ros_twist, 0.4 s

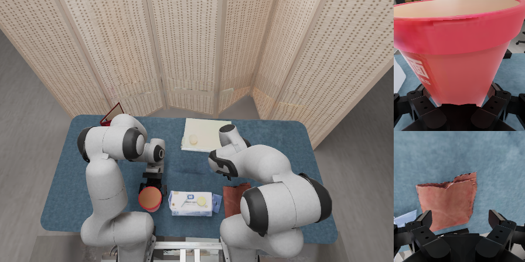R 267 -256 132, -35 -27 -90, 4 -96 28, 85. L 172 190 28, -91 7 -40, 8 100 0, 81. Camera -137 -27 1261, 52 -1 -86, -1 -100 1

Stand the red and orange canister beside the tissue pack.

right_twist: {linear: {x: 0.000, y: 0.000, z: 0.000}, angular: {x: 0.00, y: 0.00, z: 0.00}}
right_gripper: {position: 0.085}
left_twist: {linear: {x: 0.027, y: -0.002, z: 0.002}, angular: {x: 0.01, y: 0.00, z: 0.00}}
left_gripper: {position: 0.085}
